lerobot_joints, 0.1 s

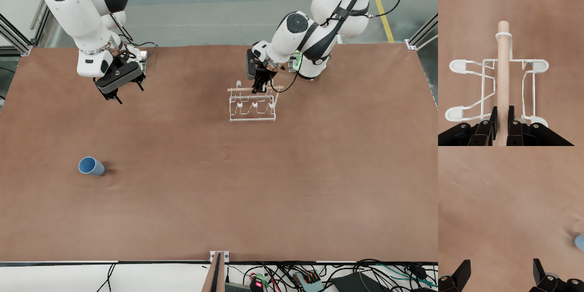R joints 16 -19 11 -122 4 110 -12, 427 -291 410, 10 6 -99, 61 -79 2, 82. L joints -50 -17 0 -152 -14 145 51, 278 172 222, 0 -25 -97, -100 -2 0, 16. Camera 858 28 1057, -35 -2 -94, 0 100 -2
{"right_j1.pos": 15.8, "right_j2.pos": -18.9, "right_j3.pos": 10.7, "right_j4.pos": -122.1, "right_j5.pos": 4.2, "right_j6.pos": 110.1, "right_j7.pos": -11.5, "right_grip.pos": 92, "left_j1.pos": -50.0, "left_j2.pos": -17.1, "left_j3.pos": 0.1, "left_j4.pos": -152.3, "left_j5.pos": -14.1, "left_j6.pos": 144.8, "left_j7.pos": 50.7, "left_grip.pos": 18}

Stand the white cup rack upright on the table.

{"right_j1.pos": 18.9, "right_j2.pos": -20.1, "right_j3.pos": 12.7, "right_j4.pos": -125.1, "right_j5.pos": 6.3, "right_j6.pos": 113.6, "right_j7.pos": -14.4, "right_grip.pos": 92, "left_j1.pos": -51.5, "left_j2.pos": -12.6, "left_j3.pos": -1.4, "left_j4.pos": -151.0, "left_j5.pos": -15.7, "left_j6.pos": 148.8, "left_j7.pos": 49.3, "left_grip.pos": 0}
